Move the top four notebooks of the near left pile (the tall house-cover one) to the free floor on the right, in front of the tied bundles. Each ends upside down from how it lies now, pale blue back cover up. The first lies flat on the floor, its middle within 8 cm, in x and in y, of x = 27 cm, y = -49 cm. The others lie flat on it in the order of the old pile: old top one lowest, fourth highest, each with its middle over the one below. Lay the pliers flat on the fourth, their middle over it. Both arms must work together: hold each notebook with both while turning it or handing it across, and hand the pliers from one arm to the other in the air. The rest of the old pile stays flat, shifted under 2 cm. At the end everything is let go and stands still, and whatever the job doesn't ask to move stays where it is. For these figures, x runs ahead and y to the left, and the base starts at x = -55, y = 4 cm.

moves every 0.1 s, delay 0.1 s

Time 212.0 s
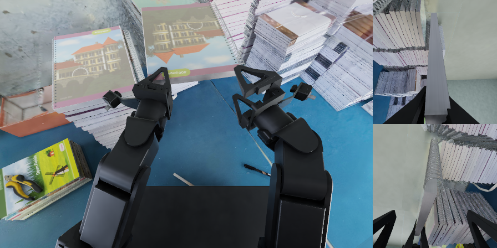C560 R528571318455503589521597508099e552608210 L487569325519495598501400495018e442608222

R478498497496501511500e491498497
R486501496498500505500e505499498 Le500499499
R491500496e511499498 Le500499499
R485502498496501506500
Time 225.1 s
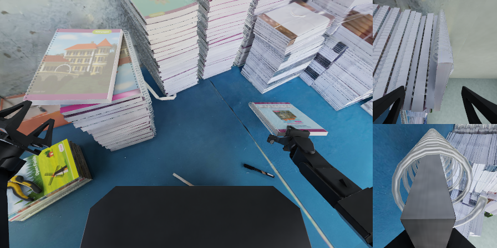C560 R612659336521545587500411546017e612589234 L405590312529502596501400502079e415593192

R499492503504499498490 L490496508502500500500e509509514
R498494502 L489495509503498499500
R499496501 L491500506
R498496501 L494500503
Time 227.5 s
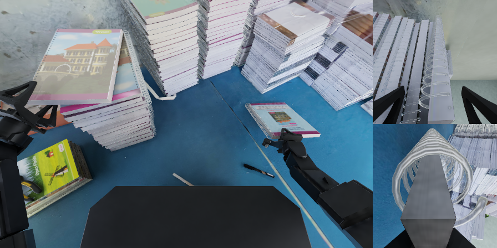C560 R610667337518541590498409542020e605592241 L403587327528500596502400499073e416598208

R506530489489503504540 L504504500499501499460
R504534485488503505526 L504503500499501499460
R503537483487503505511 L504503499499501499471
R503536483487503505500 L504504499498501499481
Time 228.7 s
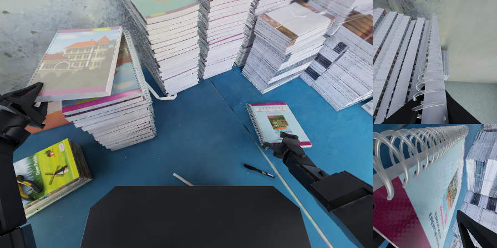C560 R613683331515561578512420559070e602593247 L405583327528501596495400502020e416598209

R500513465495501502500 L505437483511501505490e505502503
R499501470496502507500 L511434480512500506490
R500492469496504511500 L520432477512500505490
R499484466495504514500 L526444480511499506490e516506501
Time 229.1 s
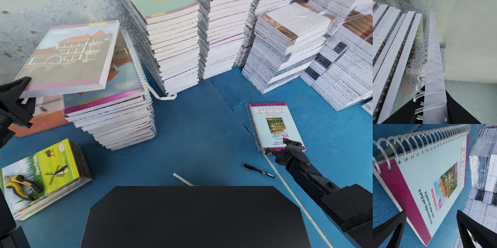C560 R613680325513561578519421559070e607592238 L408572322529502596494400503020e418599208

R496485463493505518500 L530458486511499506490e524510504
R493493473495502512500e508495468 L520468493510499503490
R489491479496502511530e503497472 L521468496509499504490
R484491475494507518530 L525468495509498505490
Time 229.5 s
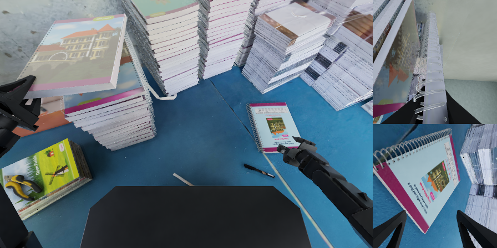C560 R614668321507563577536426557076e615587225 L416568318528500596495400502020e425602207

R477486472494505520518 L534468494509500505490
R483482475495505519500 L539471492509501504490
R485480478495505518500 L536472492509500504490e520505501
R482483476495505519500 L534472491508499504490
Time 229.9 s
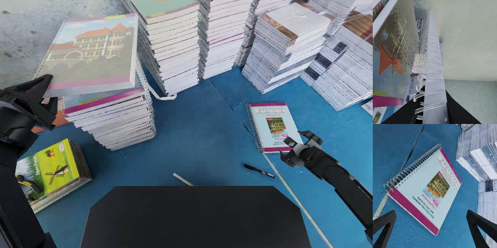C560 R607656319496564577559440553099e617585217 L427568318527500596496400502020e430603207

R480485476495505519500 L533471492508499503490
R481486476494505519500 L534471492509500504490
R481484478495505520500 L534471493510500503490
R481483478495505519500 L533472493509500502490
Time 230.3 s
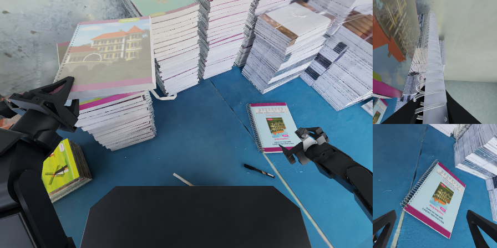C560 R600643317486561578578459547099e617583209 L439568317524502597497400502020e437605206

R480485477495505519500 L531472494509499503490
R478485478495505520500 L531472495509499503490
R477487479495505521500 L530472497510500502490
R477485480496505520500 L530472497510500501490
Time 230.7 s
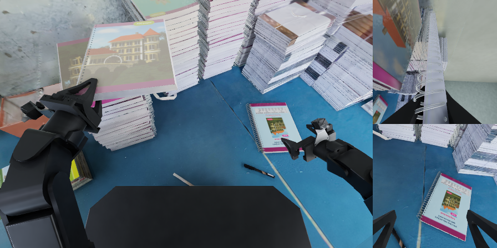C560 R595629316477556579590481539099e616583203 L450570317523503597499400503020e444606206

R478485480495505520500 L527473499509499501490
R477485482496505520500 L526475500509499501490
R485497484497502512500 L516473499509499501490e497499505
R483497485496501512500 L514476499508499500490e494499505
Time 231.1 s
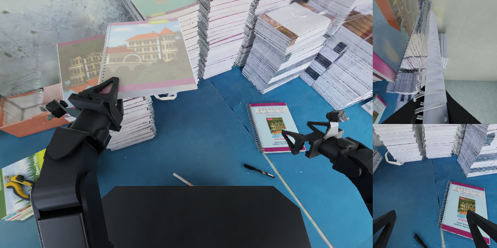C560 R588617314470549582594504533099e612585198 L461570319522501598499400502020e449607207

R480493485494503516500 L516479501508500501490
R481494487497502513500 L514478500508500501490
R478493488497500513500 L514478501508499500490
R479492488495501516500 L513475502508497500490e499500510
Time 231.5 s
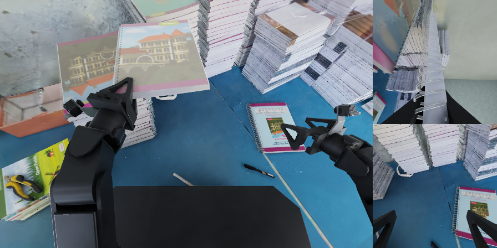C560 R582608313465544582594520529099e609587197 L468572320522502597500400502020e449607208

R479491489497501513500 L514475501508499499490e494500511
R477490492498500513500 L516474502509501500490
R475487494497500515500 L514472504510500500490
R476487495498500513500 L511472505510499501490
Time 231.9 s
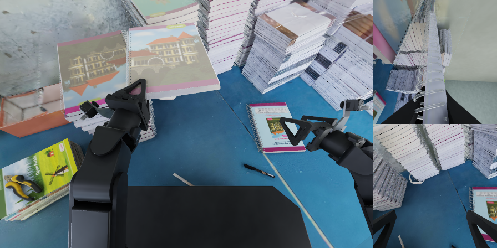C560 R575600312459539582589537527099e605589196 L475575321521504598500400504020e450608209

R473482498500499513500 L512470505510498499490e497501517
R472482499498499514500 L514469505510498498490e497501518
R471482500499498514500 L514468505510500499490
R468481500500497515500 L514469506510500500490
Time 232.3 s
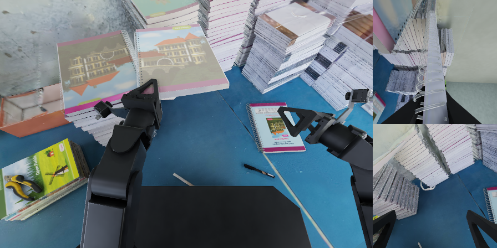C560 R567590313455532583583551525099e600593198 L482576323520504598500400504020e451608212

R469483500499498515500 L510470507510498500490
R470483501499498513500 L510469506510498498490e498501519
R478491499499497509500 L507467504510499497490e493500518
R482494499499498508500 L500465502511500498490
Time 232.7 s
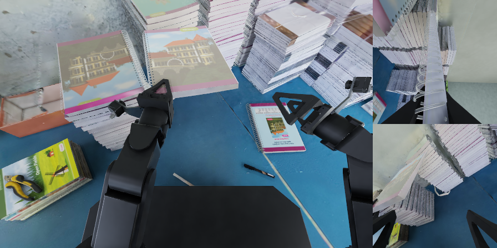C560 R558579314450523583573563526099e594598203 L488578325518505598502400504020e452608215

R484499500498499508500 L494466502510499498490
R480496500499498508500 L492467502510499498490e488499513
R483498500498498507500 L492467501510499499490e485499514
R486500499499497506500 L493466501511499500490
